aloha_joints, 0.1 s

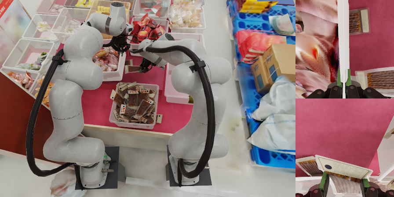R joints -2 23 19 -117 37 146 84, 588 -20 187, 6 49 -87, -99 11 0, 51. L joints -5 36 -11 -79 10 107 -11, 669 115 250, -12 7 -99, -10 -99 -6, 7. Camera -158 -46 1181, 45 -1 -89, -3 -100 0
[-0.092, 0.630, -0.200, -1.380, 0.168, 1.863, -0.193, 0.08, -0.028, 0.408, 0.339, -2.048, 0.646, 2.542, 1.462, 0.57]

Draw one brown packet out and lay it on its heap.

[-0.091, 0.630, -0.201, -1.380, 0.169, 1.863, -0.193, 0.00, -0.045, 0.032, 0.393, -2.399, 0.796, 2.506, 1.417, 0.13]
